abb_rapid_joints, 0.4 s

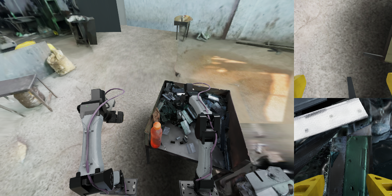R joints 2 128 114 -39 12 17, 577 -247 131, 59 -20 -78, -33 -94 -1, 48. L joints 12 78 97 -84 5 10, 273 275 294, 44 1 -90, 2 -100 0, 94. Camera -104 42 845, 70 4 -71, 4 -100 -2
T_ROB_R: MoveAbsJ [1.5,128.5,114.2,-39.2,12.4,17.4], vmax, fine, tool0;
T_ROB_R: g_MoveTo 48.3;
T_ROB_L: MoveAbsJ [12.5,77.6,96.7,-83.7,4.9,10.1], vmax, fine, tool0;
T_ROB_L: g_MoveTo 94.4;

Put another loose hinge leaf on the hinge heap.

T_ROB_R: MoveAbsJ [1.0,101.3,80.4,-35.7,7.0,10.3], vmax, fine, tool0;
T_ROB_R: g_MoveTo 60.6;
